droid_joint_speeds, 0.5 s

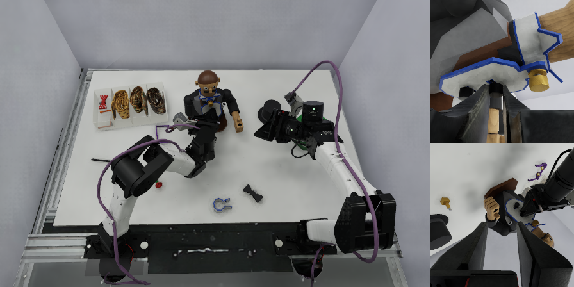R joints 4 74 52 -17 -35 19, 326 -172 172, 58 62 -53, -28 76 59, 41. L joints -47 120 58 62 -52 -69, 443 0 136, 100 8 0, 3 -36 93, 15. Camera -170 17 962, 50 -3 -87, -2 -100 3

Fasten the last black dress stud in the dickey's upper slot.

[0.00, 0.00, 0.00, 0.00, 0.00, 0.00, 0.56, 0.01, 0.10, -0.03, 0.20, 0.01, -0.40, 1.00]
